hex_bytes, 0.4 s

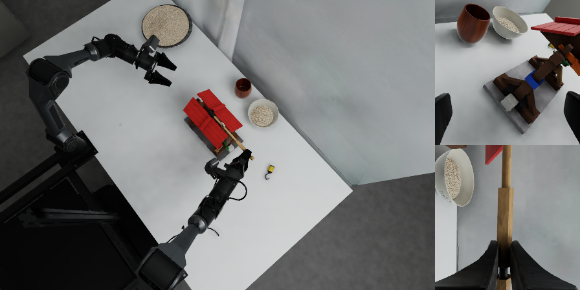R 97 924 211, 54 23 81, 18 -97 15, 11. L -182 961 532, 85 43 -31, -8 -46 -88, 96. Camera 1132, 0 97 26, 100 0 0

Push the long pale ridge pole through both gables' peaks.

85D7F67FD80B7F8813FFF80080080080080080007E
